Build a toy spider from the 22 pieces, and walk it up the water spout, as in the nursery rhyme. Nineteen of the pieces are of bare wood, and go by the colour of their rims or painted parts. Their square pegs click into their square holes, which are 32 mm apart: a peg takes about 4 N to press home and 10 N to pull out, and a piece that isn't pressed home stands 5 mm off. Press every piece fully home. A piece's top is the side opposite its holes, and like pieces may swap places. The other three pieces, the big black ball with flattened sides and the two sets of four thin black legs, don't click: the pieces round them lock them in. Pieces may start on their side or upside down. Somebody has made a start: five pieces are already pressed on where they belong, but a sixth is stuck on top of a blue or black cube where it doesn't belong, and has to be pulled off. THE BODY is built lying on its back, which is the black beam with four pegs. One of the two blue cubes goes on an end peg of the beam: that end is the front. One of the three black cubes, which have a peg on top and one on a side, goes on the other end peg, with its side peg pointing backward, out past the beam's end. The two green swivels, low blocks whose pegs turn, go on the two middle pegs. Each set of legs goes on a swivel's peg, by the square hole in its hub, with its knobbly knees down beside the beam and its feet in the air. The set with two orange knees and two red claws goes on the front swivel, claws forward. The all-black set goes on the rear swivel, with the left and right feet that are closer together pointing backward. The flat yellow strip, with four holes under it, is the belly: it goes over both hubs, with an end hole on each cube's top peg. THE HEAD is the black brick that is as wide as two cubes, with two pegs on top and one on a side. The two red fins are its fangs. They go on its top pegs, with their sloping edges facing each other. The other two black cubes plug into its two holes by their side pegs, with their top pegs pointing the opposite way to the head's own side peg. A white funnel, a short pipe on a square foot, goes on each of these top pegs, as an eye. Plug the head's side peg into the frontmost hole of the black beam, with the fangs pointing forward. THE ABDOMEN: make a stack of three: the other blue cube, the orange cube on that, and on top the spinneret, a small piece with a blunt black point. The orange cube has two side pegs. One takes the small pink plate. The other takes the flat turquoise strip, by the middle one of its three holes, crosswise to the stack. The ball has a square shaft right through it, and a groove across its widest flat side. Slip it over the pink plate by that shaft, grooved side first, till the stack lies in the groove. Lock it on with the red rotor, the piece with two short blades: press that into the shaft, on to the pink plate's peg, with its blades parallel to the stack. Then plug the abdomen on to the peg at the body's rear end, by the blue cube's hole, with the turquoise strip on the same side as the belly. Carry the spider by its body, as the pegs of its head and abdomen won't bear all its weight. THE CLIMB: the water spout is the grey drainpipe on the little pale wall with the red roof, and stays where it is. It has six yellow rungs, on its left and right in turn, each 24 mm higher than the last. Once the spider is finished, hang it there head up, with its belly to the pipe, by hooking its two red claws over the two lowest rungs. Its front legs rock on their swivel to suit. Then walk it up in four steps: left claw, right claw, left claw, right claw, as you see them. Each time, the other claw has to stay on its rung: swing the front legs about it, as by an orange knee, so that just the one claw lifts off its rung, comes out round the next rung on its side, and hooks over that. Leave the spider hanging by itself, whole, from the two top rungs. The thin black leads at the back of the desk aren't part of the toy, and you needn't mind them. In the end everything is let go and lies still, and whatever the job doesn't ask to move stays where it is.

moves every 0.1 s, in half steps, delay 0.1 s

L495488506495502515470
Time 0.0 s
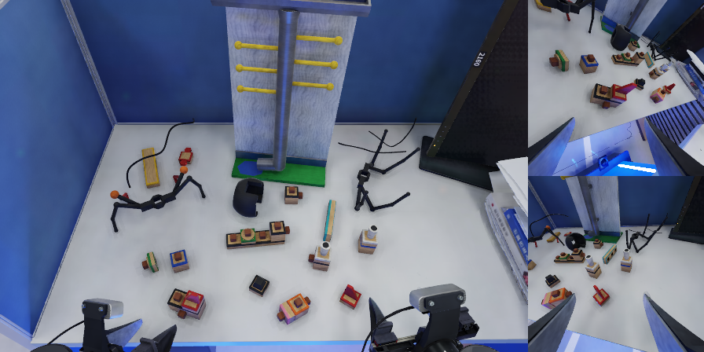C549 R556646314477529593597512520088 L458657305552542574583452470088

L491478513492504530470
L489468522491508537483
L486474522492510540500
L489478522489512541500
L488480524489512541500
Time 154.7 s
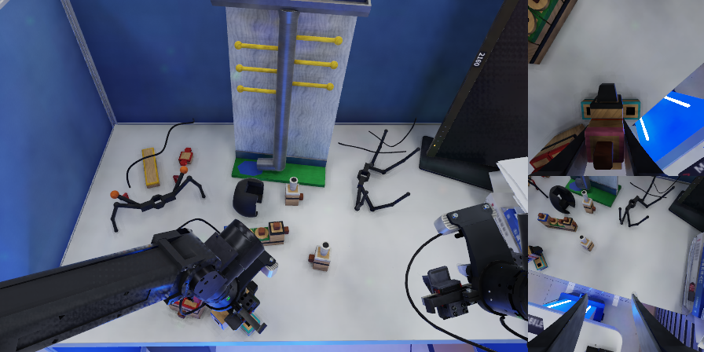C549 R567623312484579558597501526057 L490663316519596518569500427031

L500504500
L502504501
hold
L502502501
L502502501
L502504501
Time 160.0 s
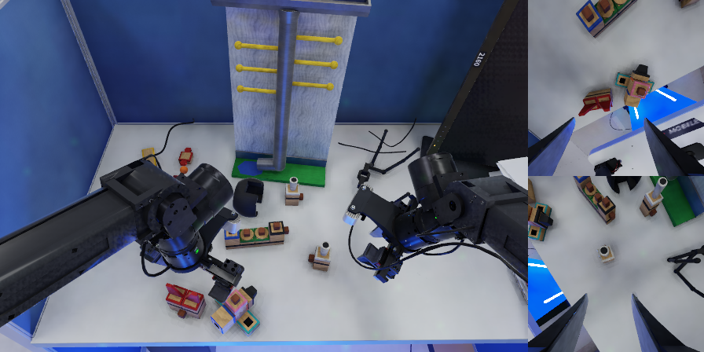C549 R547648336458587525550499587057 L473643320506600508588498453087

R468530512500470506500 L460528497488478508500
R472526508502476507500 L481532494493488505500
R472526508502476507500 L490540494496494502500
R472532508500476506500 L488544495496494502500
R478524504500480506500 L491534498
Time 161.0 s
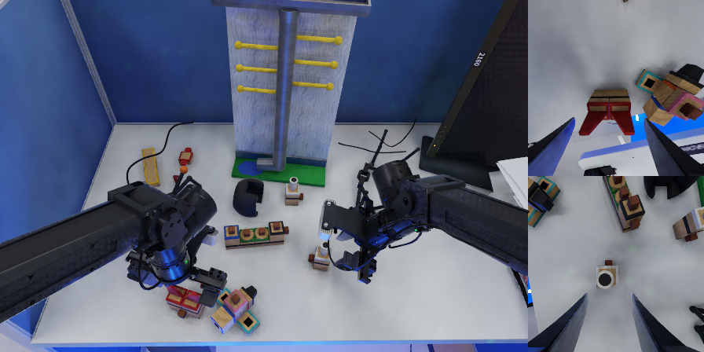C549 R539661341450586513525500597057 L467658319502600502593499464087

R485512495499494504500 L497514497
R485512495499494504500 L497514495497498500500
R490508494499496504500 L497510495
R491502492 L497504495
R494500492 L498500496
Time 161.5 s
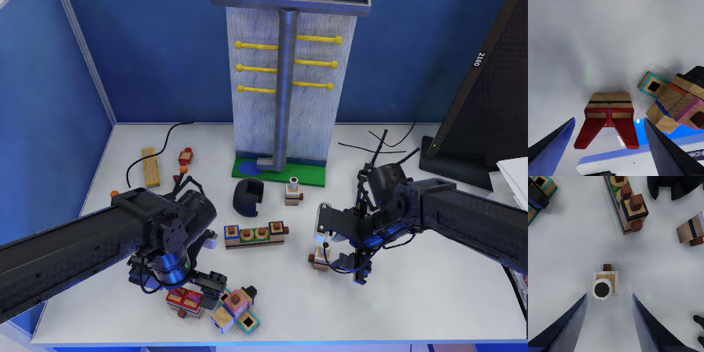C549 R537664342450585513523499597057 L466661320502600502594499465087

R494498492 L497498495
R494498492 L497498495
R495500490 L497498495
R497500492 L497498495
R497500495
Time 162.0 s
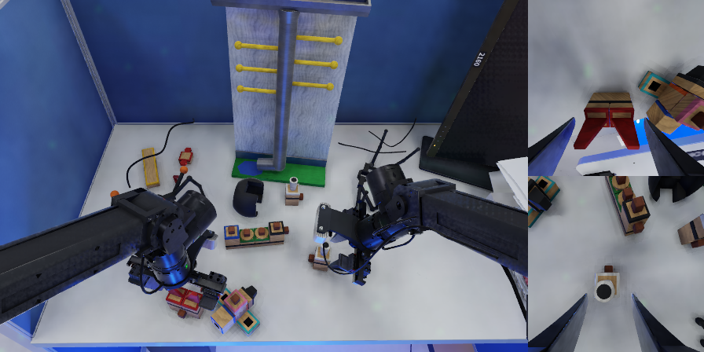C549 R536664341449585512522500597057 L466661319501600502594499465087

hold
hold
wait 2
R493512502 L502514501
R489522504 L503526503
R489522504 L503526503
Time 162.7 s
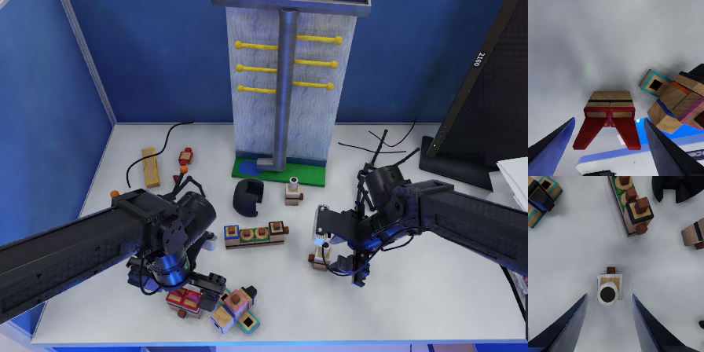C549 R535665341448585511521500598057 L466662319501600501594499465087

R492518506 L502524504
R491516508 L502522504
R492518506 L502522501
R493518505 L502520501
R498512506 L502514501
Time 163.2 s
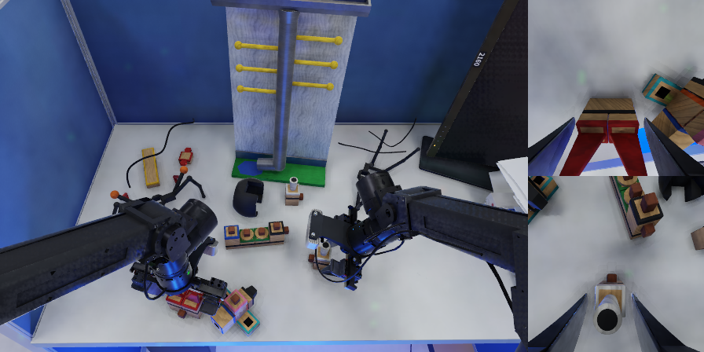C549 R533669341447584511521501598057 L466667319501600501594499465087

R498512506 L502514501
R495514506 L502516501
R495516506 L500518500
R498512506 L500512500
R503506505 L502506501
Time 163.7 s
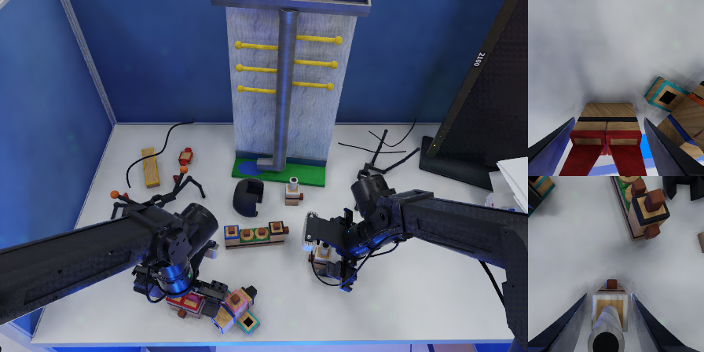C549 R531671341447584511521501598057 L466670319501600502594499465087

R503504505500502497460 L502504501500502500460
R505504504500502497460 L500504500500502500460
R505504504500502497460 L502504501500502500460
R505504504500502497470 L502504501500502500460
R505504504500502497470 L502504501500502500460
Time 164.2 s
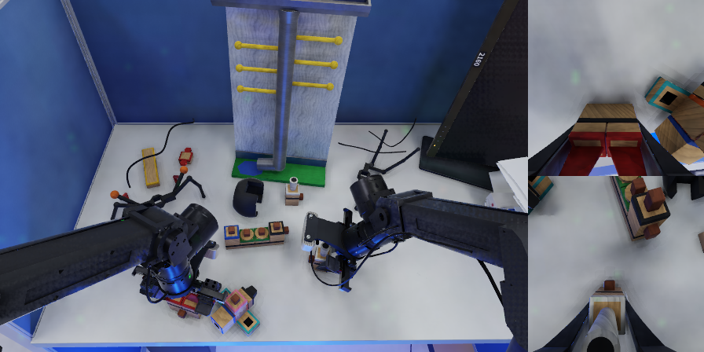C549 R531672341447584511521501598031 L466670319501600501594499465063

R503504503500502497470 L502504501500500500460
R503504503
R503502503
R503502503
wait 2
L502478501
L502456501
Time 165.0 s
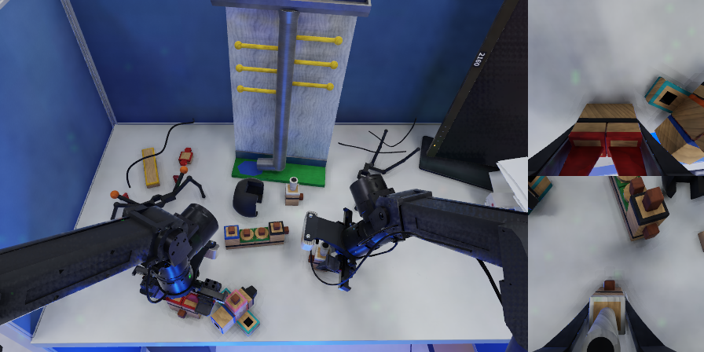C549 R531672341447584510521501598031 L466670319501600501594499465063

L510434504503502497490
L517422504505504494490
L519428506505506491490
L520428501505506488490
L524426500506508487490
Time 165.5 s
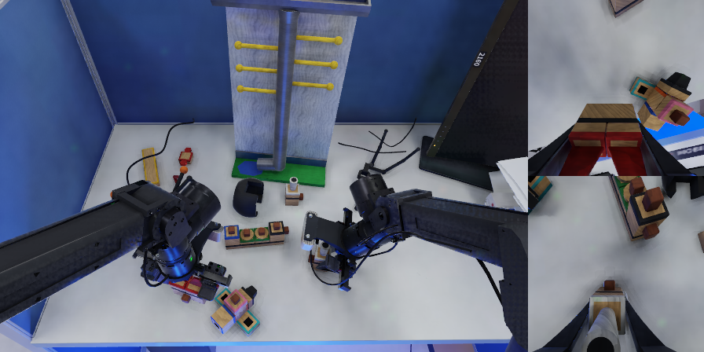C549 R531672341447584510521501598031 L470657322506600505593496463063

L528420498507508485490
L518442497506506490490
L530450496509510484490
L544448498514514475490
L540454500514512478490
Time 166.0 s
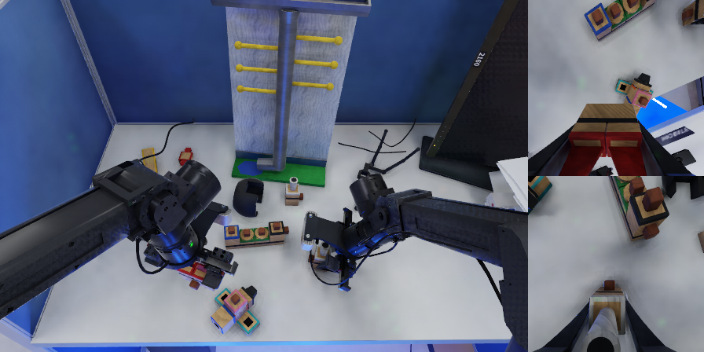C549 R531672341448584511521501598031 L476644322517598510589489456063

L544460504517512475490
L553466503519516472490
L565464501523520464490
L567466499524522463490
R503482500 L564464500524522463490
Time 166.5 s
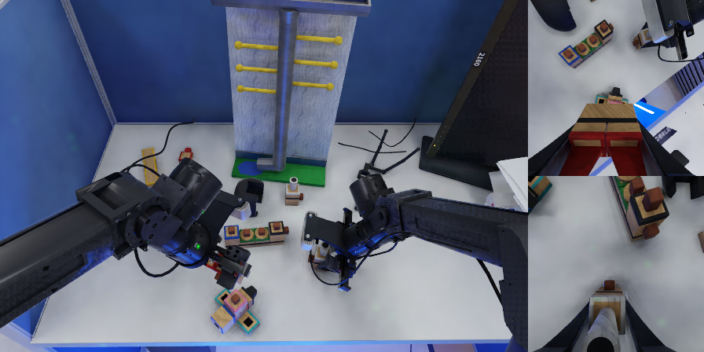C549 R531672342448584511521501598031 L488638322540590519579477443063

R503462500 L562462498526522464490
R498450469496490507490 L559458493526522464490
R488442437490478518490 L557454489526522464490
R483458443490480518490 L539462494518516476490
R481462439489478522490 L533462492517514477490
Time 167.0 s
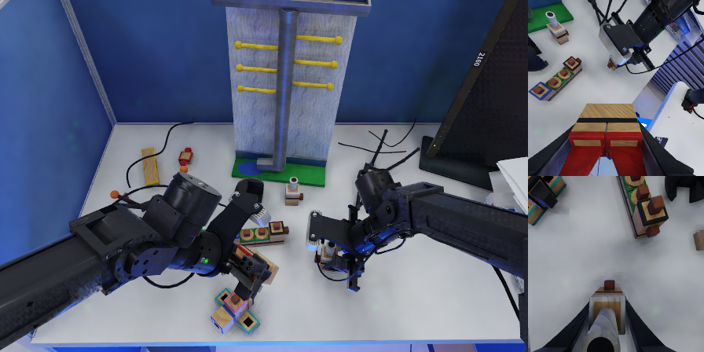C549 R534666338450586508517501599031 L500633321563574524562471427063

R481456428489474525490 L532464488518516476490
R481452428489476525490 L533462486518516476490
R479450426488476526490 L533458486521516476490
R480448422488476529490 L531458482522518474490
R479448426488478529490 L531460482519518474490
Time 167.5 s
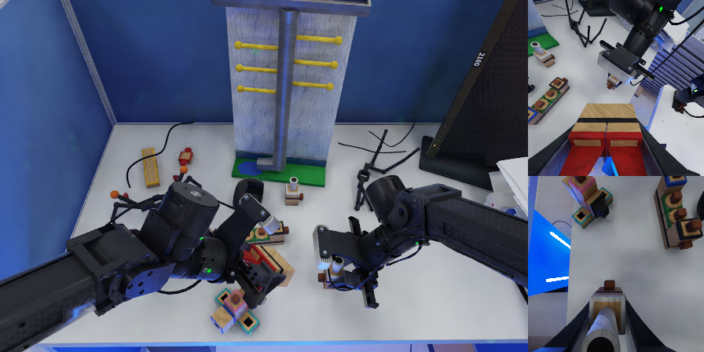C549 R533659325442582494501508600031 L506629318575561524549473417063

R479446426489480531490 L531462479522518474490
R479442424490480533490 L532466475525520471490
R480450440491484529490 L527468481521516476490
R462456459492490522490 L524480484520516477490
R444460470494496519490 L524494481521516476490
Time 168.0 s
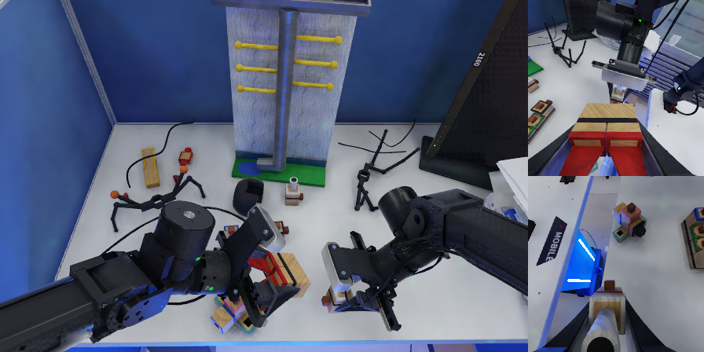C549 R532652312435574482486512598031 L512627313587545521534478409063

R453464478496498517490 L522514477520516477490
R471472488494502516490 L521524481518516479490
R484478488494502513490 L514526483516512482490
R485478490494500513490 L509518484514510483490
R485478490494500513490 L506510487513508485490
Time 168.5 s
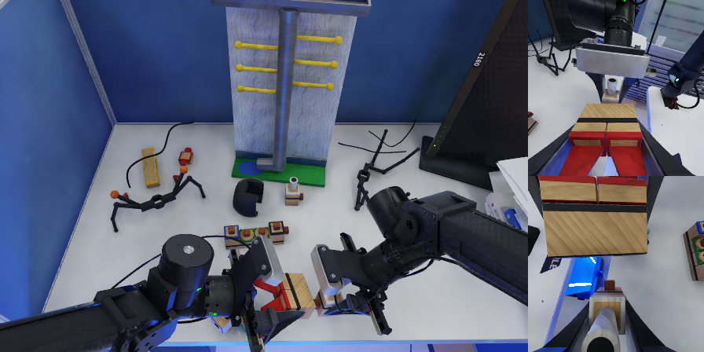C549 R528650310434573481485512598031 L515636308593533516522484404063

R485478490494500513490 L505498491509506489490
R488482492495500512490 L502494491508504491490
R492488493498500509490 L501496490508504491490
R495492496 L502500489507504492490
R497496497 L502496491507504492490
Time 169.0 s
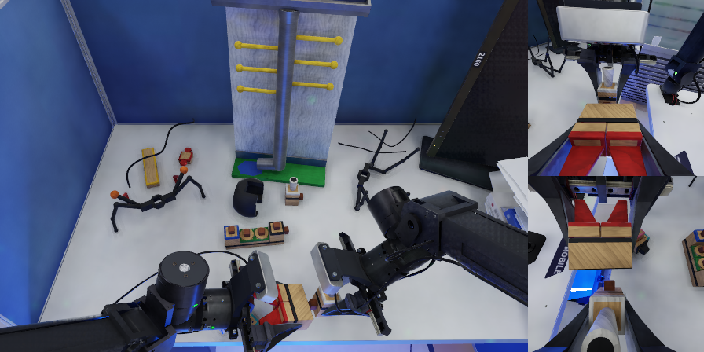C549 R526647309430568480484513598031 L515641306595529515519487403063

L502496491507504492490
L501498490507504492490
L501496490507504492490
L502492494504504493490
L503486497504504493490
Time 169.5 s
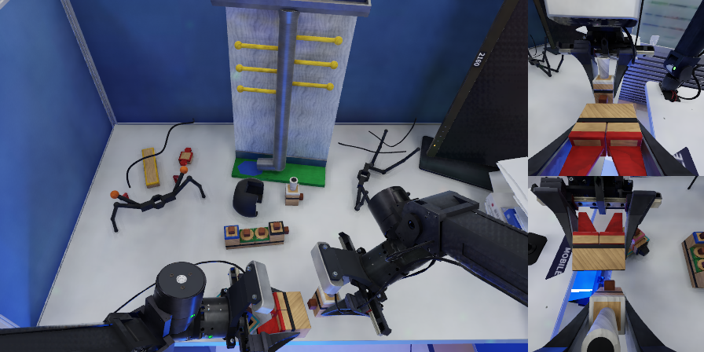C549 R526647309429568480484513598031 L514644304595527514518489402063

L504486498504502495490
L504486498
L502486501
L502488501
L502488501
L502490501
L502492501
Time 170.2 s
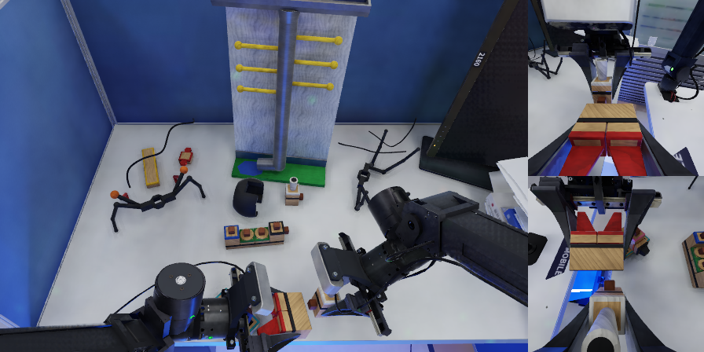C549 R526647309429568480484513598031 L514643304596525513516490402063

L500496500
L500496500
hold
hold
hold
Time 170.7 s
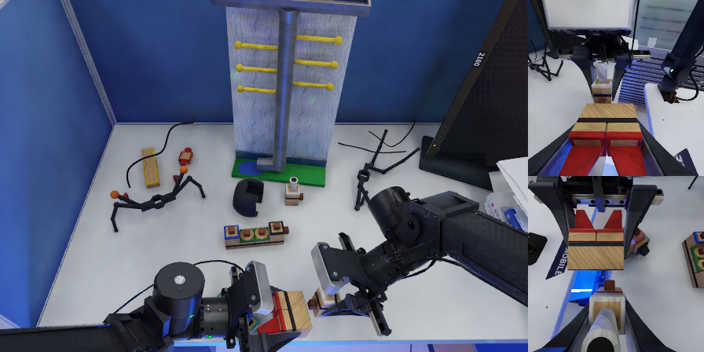C549 R526647309429568480484513598031 L515642304596524514516490402063

R494498500
R487496502500498503490
R486496501
R486496504
R490498502
R495498503
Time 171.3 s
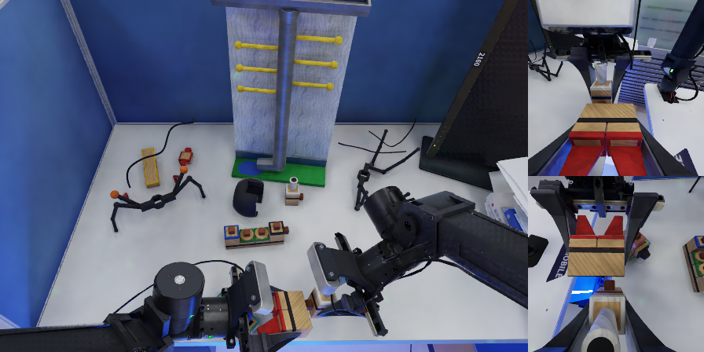C549 R523647308429567479483513598031 L515642304596524513516490402063

R496500505
R496500505
R495498503
R495498503
R497500503
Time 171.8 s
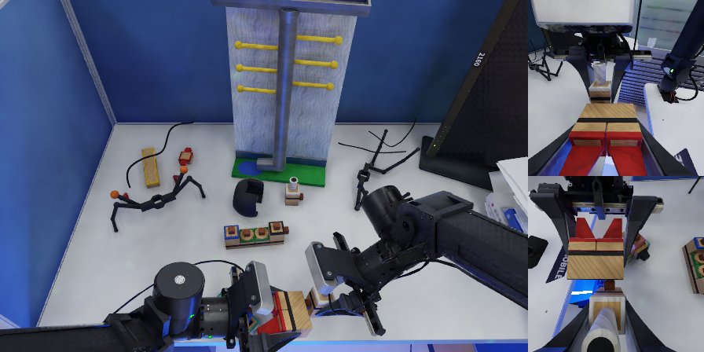C549 R523646308429567479483513598031 L515642304596524513516490402063

R497500503
hold
R496500502
hold
R496500502
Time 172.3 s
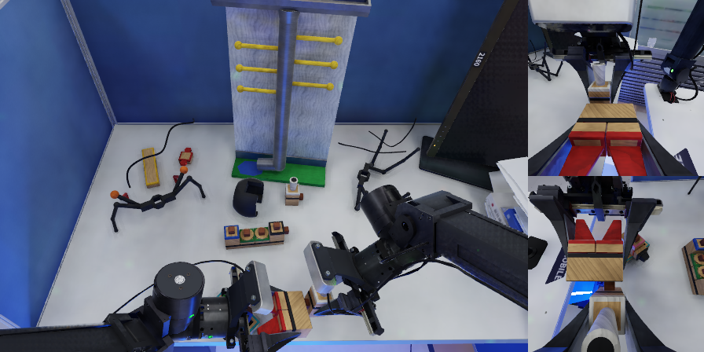C549 R522646308429567479484513598031 L515642304596524514516490402063

R494498500
R490498499
R493498499
hold
hold
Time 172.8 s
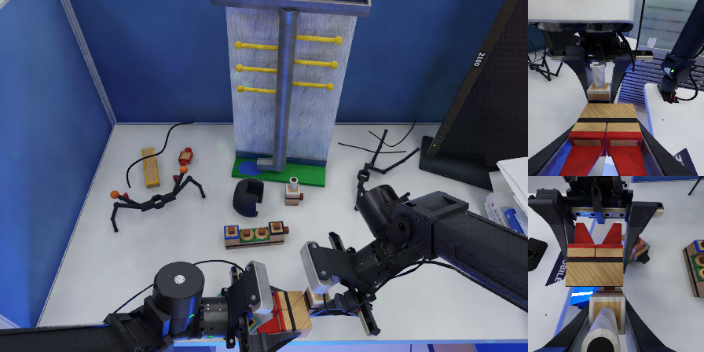C549 R521646308429567479484513598031 L514642304596524513516490402063

hold
R487494500503498503490 L501500498
R476486498503498508490 L503500497
R473480495502496513490 L504500495500502500490
R473476495501496517490 L505498494
R470472495501494520490 L508500491
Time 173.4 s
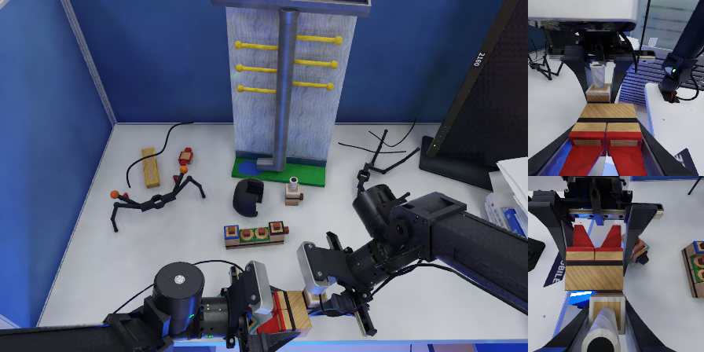C549 R520646308429568480484512598031 L514642304596525514517490402063

R466468494502492523490 L509500489498506499490
R468468494500494521490 L509498489498506499490
R468468494500494521490 L508498488
R468470494500494521490 L506500490
R468468494500494521490 L509500489
R476476495500494518490 L507498492
R480480496498496514490 L505498494498504499490
R483484496500496513490 L505498494
R487488497499498510490 L504498495498502499490
R493492496499498507490 L503498497
R497496497499498504490 L501498498
R500498497499500502490
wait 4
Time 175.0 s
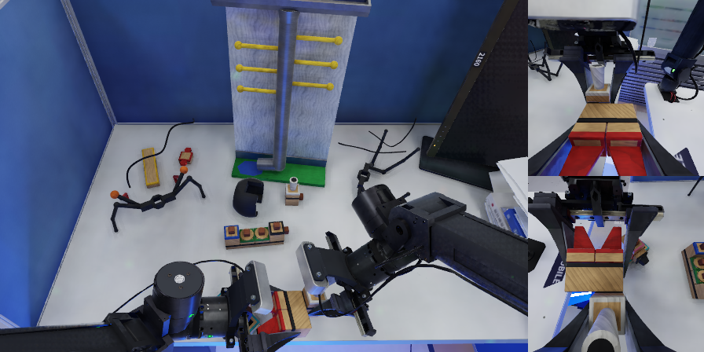C549 R520646308429568480484512598031 L514642304596524513516490402063

R498498499499498502517
R497498497499498502518
R511484502500498503524
R532474509501500498512
R545462515500504497506
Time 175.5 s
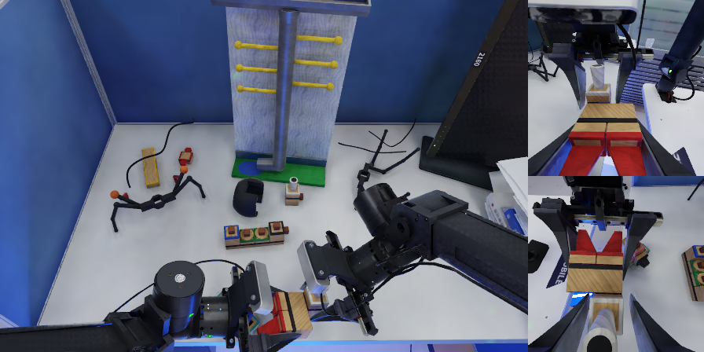C549 R520644308428566479483512598054 L515642304596524512515489402063

R549456516498506496500
R554454517497510495500
R555452519494514495500
R564446518494520495500
R569440518494522495500
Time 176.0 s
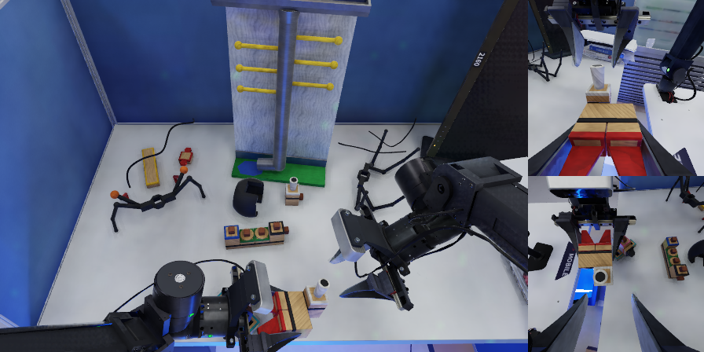C549 R532632315427567486493513599057 L515642304596524512515490402063

R560430528502516494500
R550424537510510495500
R512450547517496496500
R481478550520484499500
R474496539515484497500
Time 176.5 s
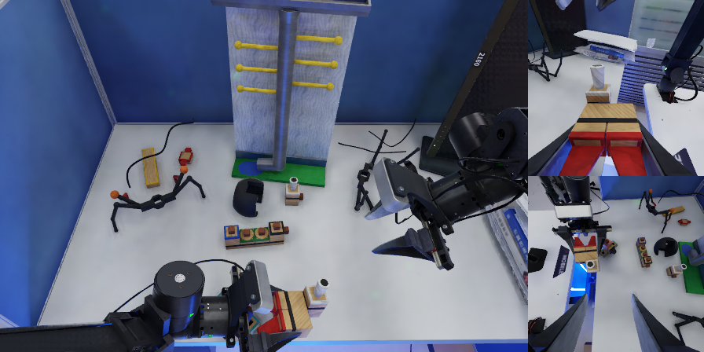C549 R541616325426568498501504600057 L515642304596524513515490402063

R468496541520484499500
R456494544524480500500
R462498538521482500500
R459500536520484501500
R448498539521482503500
